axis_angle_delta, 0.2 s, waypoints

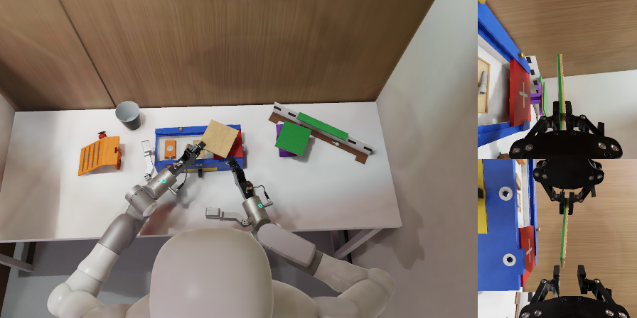R 497 -33 153, 93 37 0, 0 0 100, 24. L 562 65 154, 71 -70 -1, -6 -7 100, 7. Camera 1 -25 1228, 43 -2 -90, -3 -100 1

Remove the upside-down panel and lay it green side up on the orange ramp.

right position: -0.1 -9.7 -2.4; rotation: 0.12 0.48 0.87 0.7; gripper: 2.3
left position: 1.5 6.7 3.2; rotation: 0.76 -0.60 0.27 43.1; gripper: 0.0
